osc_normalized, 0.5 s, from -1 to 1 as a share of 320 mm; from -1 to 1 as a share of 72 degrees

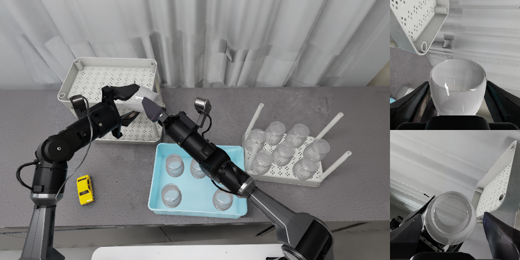R 379 100 357, 69 71 12, 36 -19 -91, 80. L 399 143 363, 78 -58 -24, 23 -9 97, 70. Camera 1 -8 852, 52 -1 -85, -2 -100 0

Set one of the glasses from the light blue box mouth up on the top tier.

[-0.058, -0.108, -0.053, -0.043, 0.027, -0.017, -0.65, 0.081, 0.147, 0.038, 0.131, -0.097, 0.048, -0.20]
